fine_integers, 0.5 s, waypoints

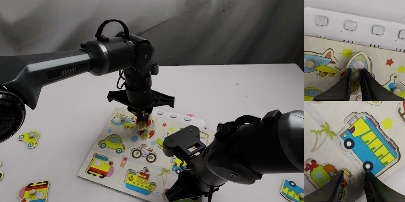R 226 -114 28, 27 12 -96, 49 -87 3, 26. L 393 -1 73, 14 -6 -99, -20 -98 3, 11. Camera 6 -37 477, 74 3 -67, 1 -100 -3
22582,-11381,2823,-29614,-7891,-4599,2578,39282,-136,7295,30720,-2989,2316,1122

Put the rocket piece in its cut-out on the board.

22654,-11296,2623,-29618,-7784,-4530,2624,38823,-807,6231,30946,-2610,2314,0
